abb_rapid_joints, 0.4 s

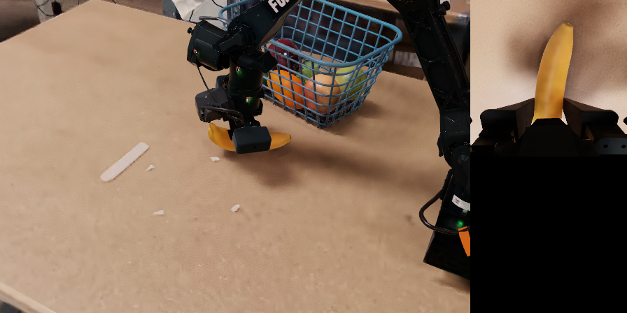R joints -4 124 74 -32 5 -48, 402 -44 23, 13 -9 -99, -68 72 -15, 38. Camera 29 636 597, 38 -69 -62, -87 -50 2
MoveAbsJ [-4.1,124.4,74.4,-32.1,4.7,-48.0], vmax, fine, tool0;
g_MoveTo 37.6;

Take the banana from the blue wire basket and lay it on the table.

MoveAbsJ [-4.1,124.2,74.1,-31.8,4.6,-48.0], vmax, fine, tool0;
g_MoveTo 56.4;
